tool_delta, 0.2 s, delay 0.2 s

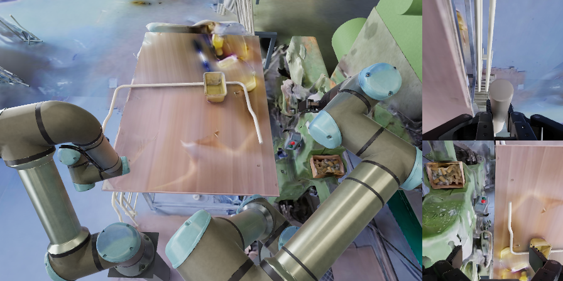R 353 623 533, 1 88 48, -100 -1 2, 88. L -517 1038 699, -2 70 72, -100 0 -3, 18. Camera 1084, 2 83 56, 100 -2 0

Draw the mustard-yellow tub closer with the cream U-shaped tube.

L518501480500500500482
